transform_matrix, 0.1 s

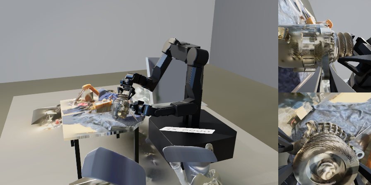R 505 26 159, 49 39 -78, 62 -78 0, 86. L 480 115 125, 44 -89 -7, -36 -25 90, 14. Camera 984 1689 827, -32 -88 -34, -94 34 0
right matrix: 0.611 0.625 0.486 0.505 0.492 -0.781 0.385 0.026 0.620 0.003 -0.785 0.159; gripper: 0.086
left matrix: 0.821 -0.361 0.443 0.480 0.374 -0.247 -0.894 0.115 0.432 0.899 -0.068 0.125; gripper: 0.014

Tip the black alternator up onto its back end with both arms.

right matrix: 0.616 0.624 0.481 0.532 0.489 -0.782 0.387 0.052 0.618 -0.003 -0.787 0.161; gripper: 0.066
left matrix: 0.863 -0.228 0.451 0.501 0.420 -0.172 -0.891 0.136 0.280 0.958 -0.052 0.119; gripper: 0.000
